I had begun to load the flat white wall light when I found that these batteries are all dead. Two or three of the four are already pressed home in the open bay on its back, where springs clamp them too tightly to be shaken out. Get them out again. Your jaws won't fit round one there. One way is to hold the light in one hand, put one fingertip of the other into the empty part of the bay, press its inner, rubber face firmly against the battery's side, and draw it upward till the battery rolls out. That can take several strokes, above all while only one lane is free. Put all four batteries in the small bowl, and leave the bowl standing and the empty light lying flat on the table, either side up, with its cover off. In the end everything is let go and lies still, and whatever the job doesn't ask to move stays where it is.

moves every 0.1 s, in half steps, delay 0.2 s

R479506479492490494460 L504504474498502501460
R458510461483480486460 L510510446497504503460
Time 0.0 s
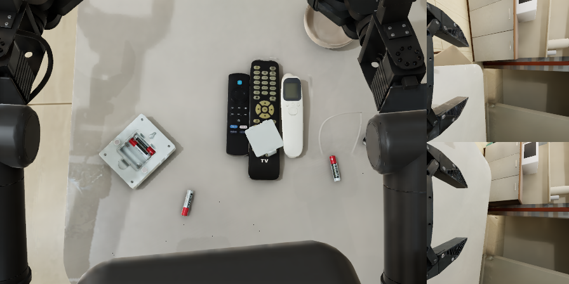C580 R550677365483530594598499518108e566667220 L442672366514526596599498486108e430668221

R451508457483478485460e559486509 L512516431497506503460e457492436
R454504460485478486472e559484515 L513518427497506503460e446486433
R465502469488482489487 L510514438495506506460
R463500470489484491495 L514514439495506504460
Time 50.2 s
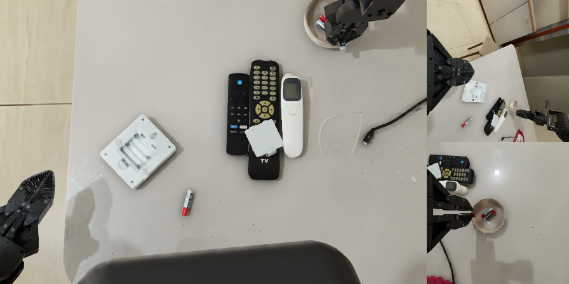C580 R553701336500600499599500511009e592605281 L441686275535547581589509456000e402610153

R494516535
R498516528
R499510517
R499512509
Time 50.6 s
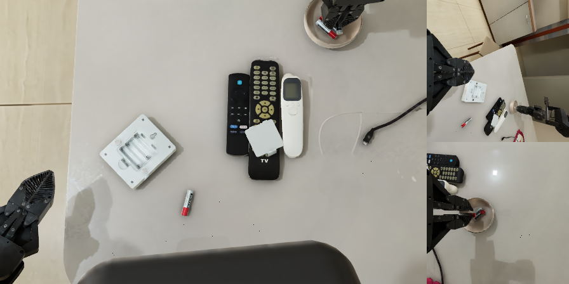C580 R552703344500600500599500511009e585606285 L441686275535547581589509456000e402610153

R499514504
R501516502
R499514504
R499514504
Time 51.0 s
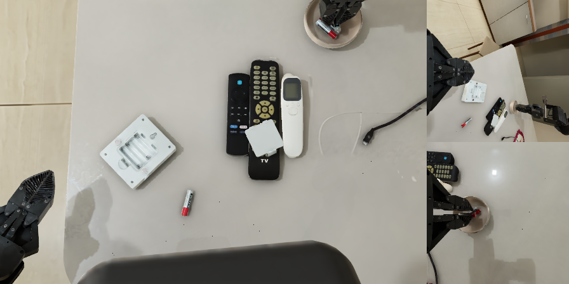C580 R552706346500600500599500511009e581607286 L441686275535547581589509456000e402610153

R499514503
R500510500
R500504500
hold
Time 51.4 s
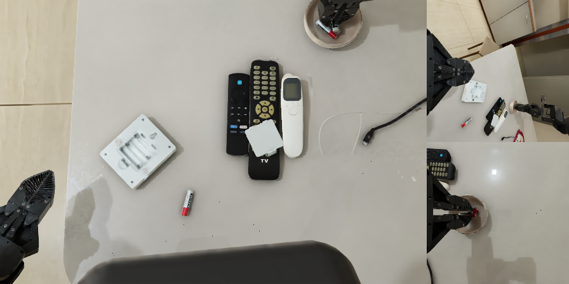C580 R552708346500600500599500511009e579608287 L441686275535547581589509456000e402610153

hold
hold
R498494501500500500532
R498486501500500500532
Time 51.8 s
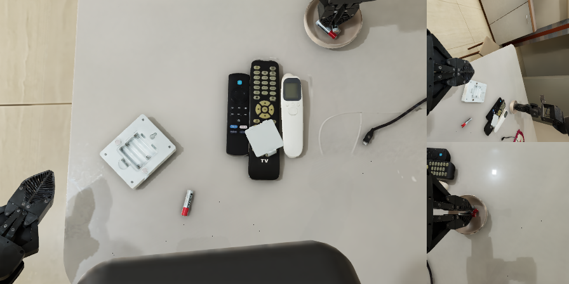C580 R552709346500600500599500511009e579608287 L441686275535547581589509456000e402610153

R494460495500504500526
R491438492503506501510
R476450476503506503500
R461470456501506502500
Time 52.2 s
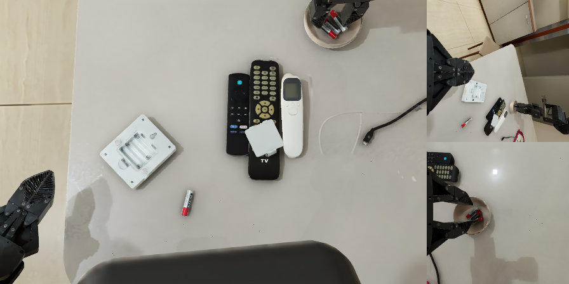C580 R551704345501600499600500509038e581607286 L441686275535547581589509456000e402610153

R455482445500506500500
R455492443500506500500
R454496441501504502500
R454500439499504503500
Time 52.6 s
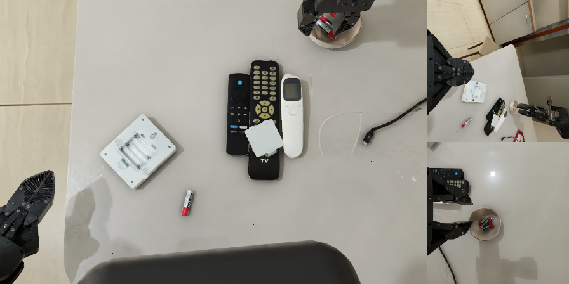C580 R544698337501600500600499503039e591605282 L441686275535547581589509456000e402610153

R472498463e515514487
R470498463500502500500e511514488
R460498454501506502500
R451500438499504503500
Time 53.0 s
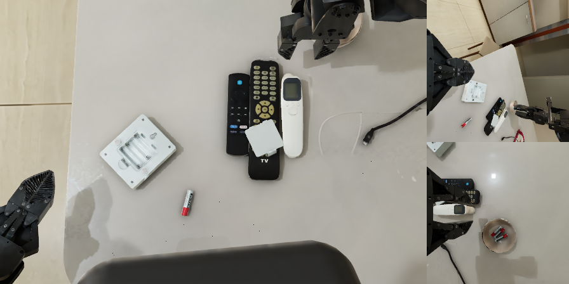C580 R537698327500600500600500500039e595607279 L441686275535547581589509456000e402610153

R473500462
R471498461500504500500
R462498453500508500500
R451500438
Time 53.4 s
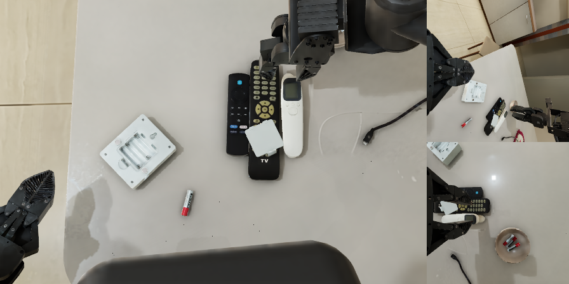C580 R529698318500600500600500497039e596609277 L441686275535547581589509456000e402610153

R471498461e497494503
R469498461501502502500e494492506
R463496455502506499500
R454498441500504500500
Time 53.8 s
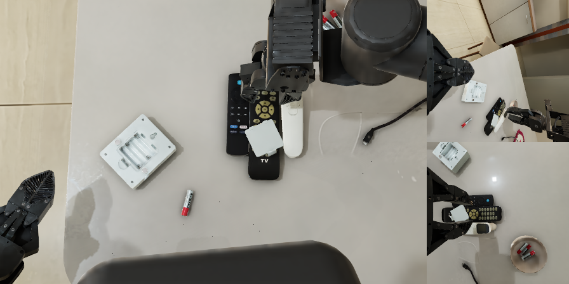C580 R522698308499600500600501493039e596611277 L441686275535547581589509456000e402610153

R469500461
R470502459498502501500
R464500451500506500500e478500515
R452500435500504500500e469500520
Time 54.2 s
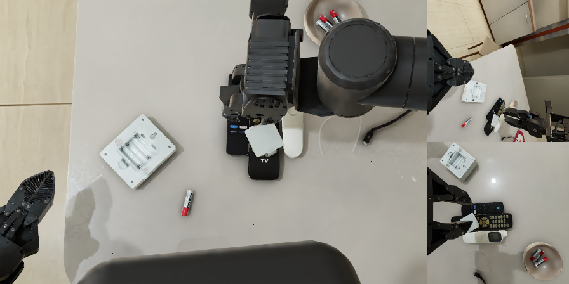C580 R515698300500600500599501489039e593612278 L441686275535547581589509456000e402610153

R472498463
R472498463500500500500
R462498453500504500500
R452500435498504501500e453502523
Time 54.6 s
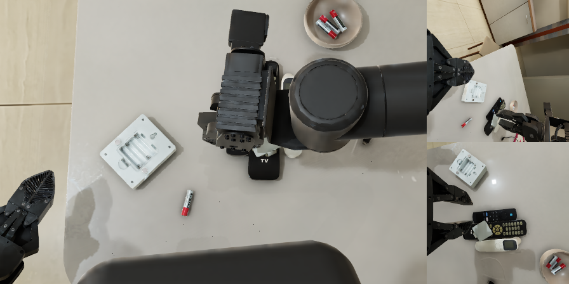C580 R508698291500600501599500486039e588613281 L441686275535547581589509456000e402610153

R470502459e465484522
R472498465500500500500
R463498455502504499500
R456500440500504500500
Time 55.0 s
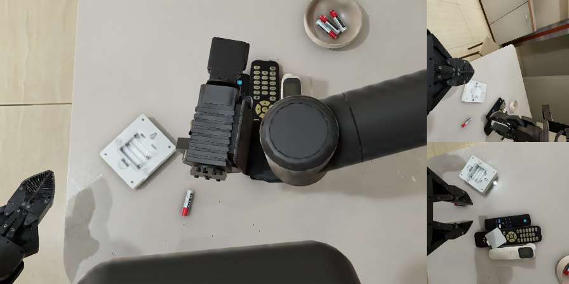C580 R501698282500600500598500483039e581614284 L441686275535547581589509456000e402610153

R475502460e459488517
R480506471e461482516
R481508481502502499500
R478510471
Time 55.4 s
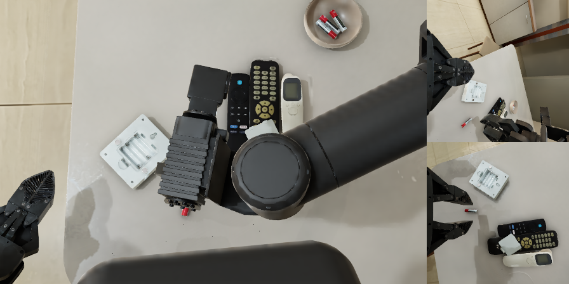C580 R494699273500600500598500479039e572616287 L441686275535547581589509456000e402610153

R483510472500502500500
R490506480e475496506
R496510489497502499500e483494505
R498512501
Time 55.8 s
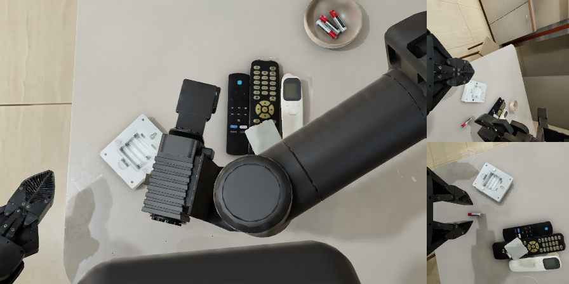C580 R490701269499600500597501477039e566616288 L441686275535547581589509456000e402610153

R498514501
R499514498
R499514496500502500500
R497514499
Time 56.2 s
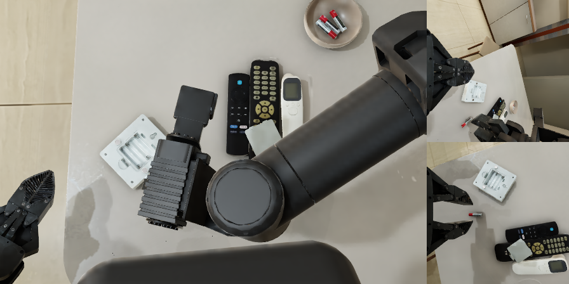C580 R490703268500600500597500477039e564616289 L441686275535547581589509456000e402610153

R499510498
hold
hold
hold
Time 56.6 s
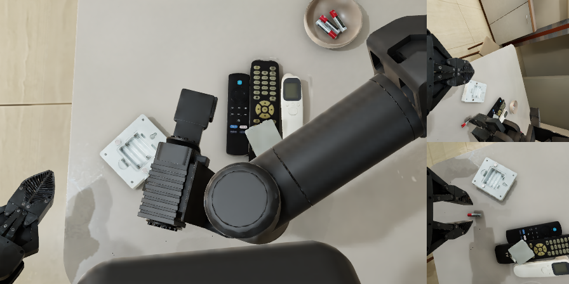C580 R490705267500600500597500476039e563618288 L441686275535547581589509456000e402610153

hold
R499516498
R499530496
R503532495
R501526496
R501520497
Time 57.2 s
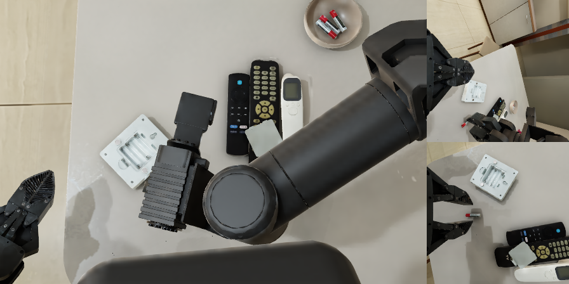C580 R489709267500600500597500476039e563619288 L441686275535547581589509456000e402610153

R501516497
R500516500
R500516500
R501514497
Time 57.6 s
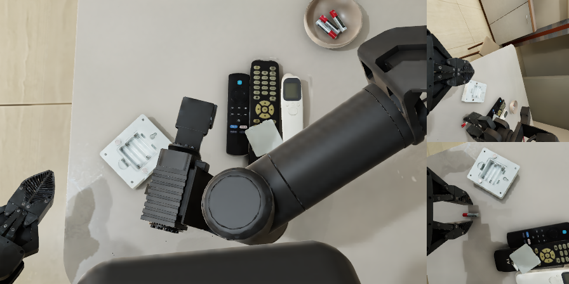C580 R490713267500600500597500476039e563621287 L441686275535547581589509456000e402610153

R501512497
R499506498
hold
hold
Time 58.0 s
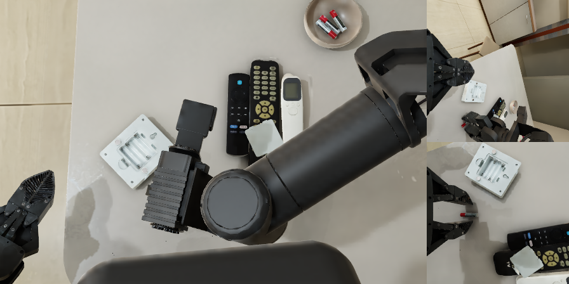C580 R490716267500600500597500476039e562622287 L441686275535547581589509456000e402610153

hold
R500500500500500500460
R500500500500500500460
R500500500500500500472
R500500500500500500491
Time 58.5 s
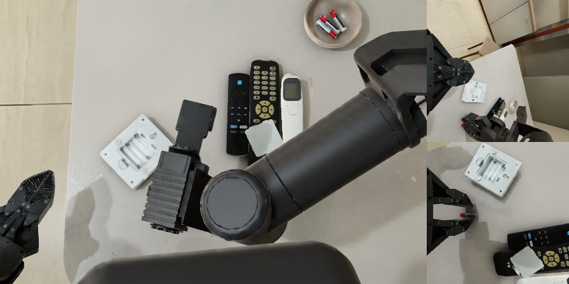C580 R490716267500600500597500476019e562622287 L441686275535547581589509456000e402610153

R500500500500500500492
R500500500500500500492
R500500500500500500492
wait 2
R504470505
R507438508
R520420538
R538420559
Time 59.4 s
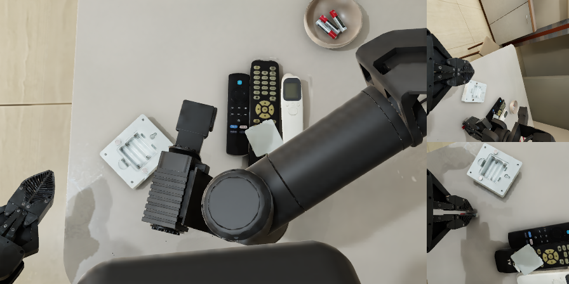C580 R490713266501600499597499476009e564621287 L441686275535547581589509456000e402610153

R545450570
R542478568
R545492563
R531492547
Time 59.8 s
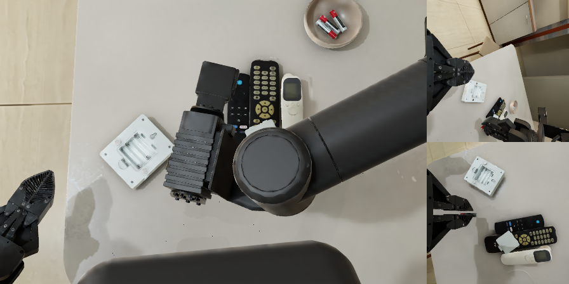C580 R498701276500600499597500477009e574611287 L441686275535547581589509456000e402610153

R531494547
R538496553e545494482
R546496567e548494479
R530498543
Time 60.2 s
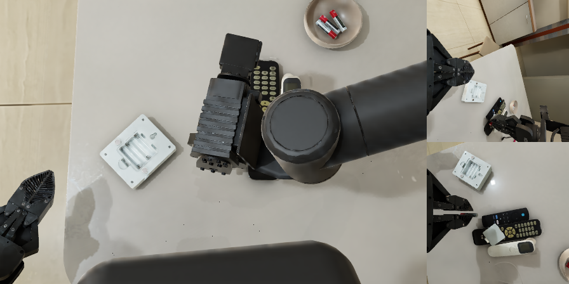C580 R505700285500600499597500477009e583608285 L441686275535547581589509456000e402610153

R530496543
R538494553
R546494567
R531494547
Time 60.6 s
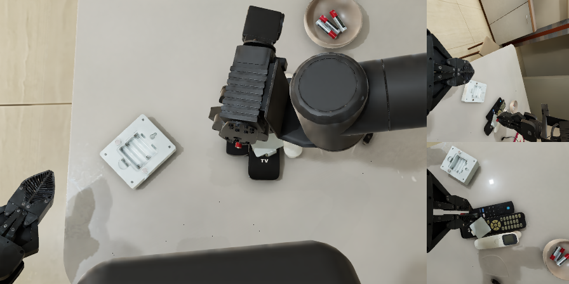C580 R512701294500600499597500477009e589606282 L441686275535547581589509456000e402610153

R531494547e521504485
R538494553e522506485
R546498561
R532498542
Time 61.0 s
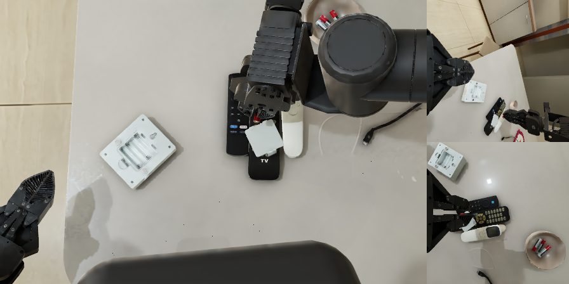C580 R520700305500600499597500477009e594605280 L441686275535547581589509456000e402610153

R533496544
R538494553
R546494565
R531494545e506506494
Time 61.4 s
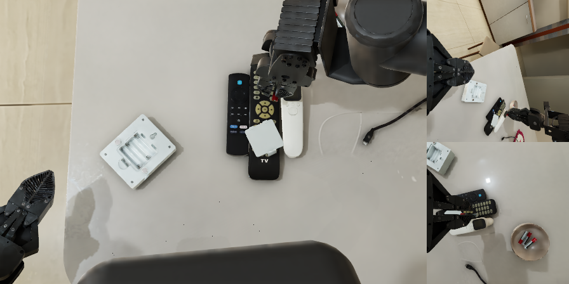C580 R527700314500600499597500477009e596604279 L441686275535547581589509456000e402610153

R531494545e505510494
R536498549
R547498563
R530496543
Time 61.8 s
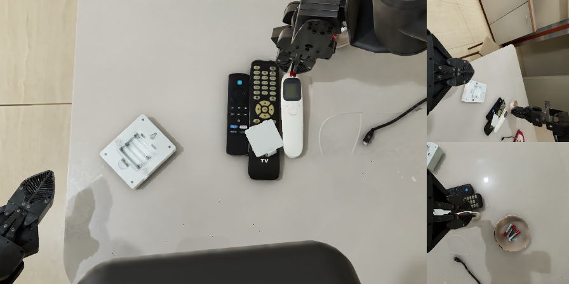C580 R534700323500600499597500477009e596605278 L441686275535547581589509456000e402610153

R529494545
R536496554
R544496562e485512507
R527496540e490516503
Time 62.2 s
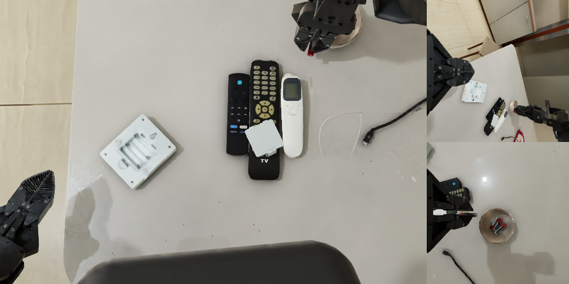C580 R542700333500600499597500477009e595604279 L441686275535547581589509456000e402610153

R517510528
R519518528
R522516529
R517514522
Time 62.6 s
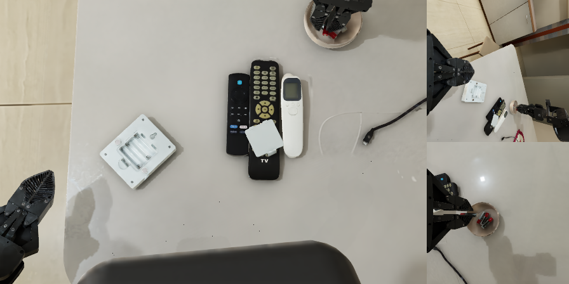C580 R548701341500600500597500476009e592606281 L441686275535547581589509456000e402610153

R511510513
R507512508
R504516505
R505516503
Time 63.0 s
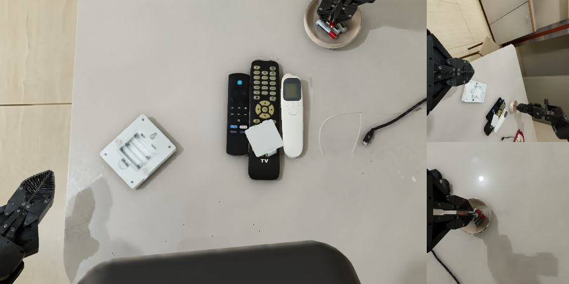C580 R551704345500600500597500476009e588608283 L441686275535547581589509456000e402610153

R503514501e497516499
R503514503e496516499
R499514503
R499508503
